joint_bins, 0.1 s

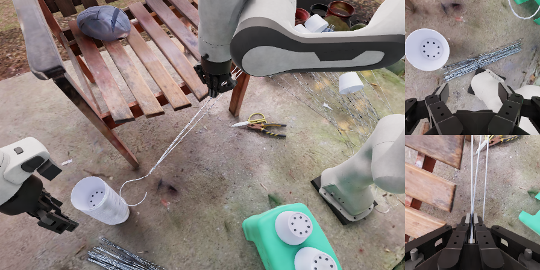R joints 40 0 9 -96 -1 97 66, 377 -64 459, 3 -1 -100, -88 -47 -2, 3. L joints -7 -47 -3 -138 -11 79 10, 231 395 442, -24 -10 -97, -88 -41 26, 73. Camera 18 156 969, 42 -22 -88, -45 -89 0

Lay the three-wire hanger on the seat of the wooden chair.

126 133 127 134 128 127 125 0 128 128 128 128 128 128 128 219
